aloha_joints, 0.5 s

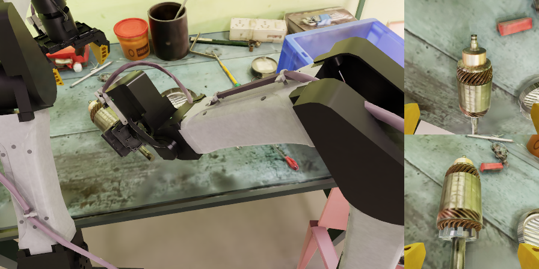R joints 57 107 65 5 14 -3, 306 177 111, 62 53 -58, 73 -66 18, 77. L joints 10 129 134 -97 1 -37, 414 302 164, -2 -1 -100, 74 -68 -1, 94. Camera -79 2 561, 62 4 -79, 3 -100 -2
[0.175, 2.257, 2.343, -1.688, 0.015, -0.645, 1.00, 1.000, 1.862, 1.133, 0.087, 0.249, -0.047, 0.82]

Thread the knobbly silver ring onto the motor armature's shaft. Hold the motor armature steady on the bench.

[0.175, 2.257, 2.343, -1.688, 0.015, -0.645, 1.00, 1.011, 1.832, 1.103, 0.067, 0.258, -0.038, 0.83]
